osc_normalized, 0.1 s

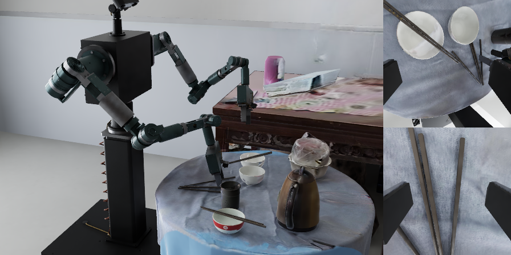R 470 -13 56, 25 4 -97, 22 -98 1, 70. L 506 281 239, 17 -45 -88, -5 -89 45, 80. Camera 943 -1677 929, -32 88 -34, 94 34 0

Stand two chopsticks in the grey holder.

[0.002, -0.025, -0.051, -0.025, 0.089, -0.003, -0.74, 0.000, 0.000, 0.000, 0.000, 0.000, 0.000, -1.00]
